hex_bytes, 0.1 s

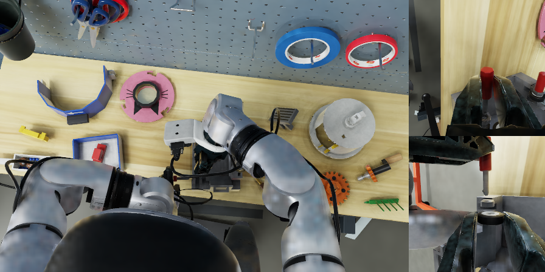R -11 731 105, -32 83 -46, 1 49 87, 23. L -77 748 85, -1 87 49, -1 -49 87, 11. Camera 811, 0 97 23, 100 0 0

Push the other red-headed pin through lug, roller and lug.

7FC7FE80C800800800FFF800800800800800800FFF
